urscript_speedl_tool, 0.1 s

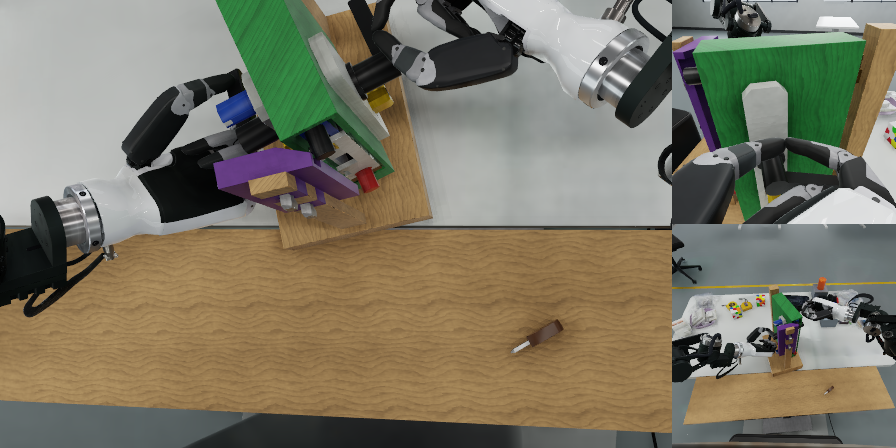R -98 579 184, -96 19 -19, -20 1 98, 0, tips -4 126 200, -4 148 204, -13 120 143, -34 125 144, -52 130 146. L -226 665 176, 56 -6 82, 32 93 -16, 17, tips 11 117 205, 12 155 209, 20 119 144, 41 125 145, 59 131 146. Camera 859, -21 97 8, 98 21 0

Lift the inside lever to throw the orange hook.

speedl(in_tool([0.007, 0.008, -0.012, 0.00, 0.00, 0.00]), a=5) # right
rq_move(255) # right
set_thumb([0.000, 0.000, 0.000]) # right
set_index([0.000, 0.000, 0.000]) # right
set_middle([0.000, 0.000, 0.000]) # right
set_ring([0.000, 0.000, 0.000]) # right
set_little([0.000, 0.000, 0.000]) # right
speedl(in_tool([0.013, -0.030, 0.013, 0.36, -0.03, 0.59]), a=5) # left
rq_move(255) # left
set_thumb([0.000, 0.000, 0.000]) # left
set_index([0.000, 0.000, 0.000]) # left
set_middle([0.000, 0.000, 0.000]) # left
set_ring([0.000, 0.000, 0.000]) # left
set_little([0.000, 0.000, 0.000]) # left
